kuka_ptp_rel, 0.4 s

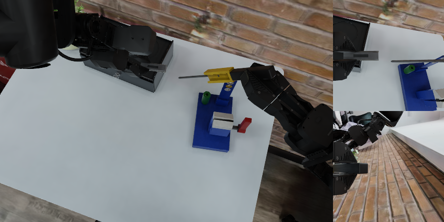R joints -7 -32 4 -124 -52 31 34, 477 -36 310, 42 90 8, 90 -40 -19, 18. L joints 51 120 48 -119 53 42 -25, 501 212 158, 41 -23 -88, -91 -17 -37, 14. Camera 174 15 771, 35 14 -93, 38 -93 0

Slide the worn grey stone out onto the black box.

R: PTP_REL {A1 0.17, A2 -0.92, A3 2.36, A4 -0.52, A5 7.00, A6 -5.01, A7 2.91}
R: GRIP(0.0)
L: PTP_REL {A1 9.23, A2 20.35, A3 -5.09, A4 33.36, A5 -10.86, A6 -15.50, A7 -33.85}
L: GRIP(0.0)
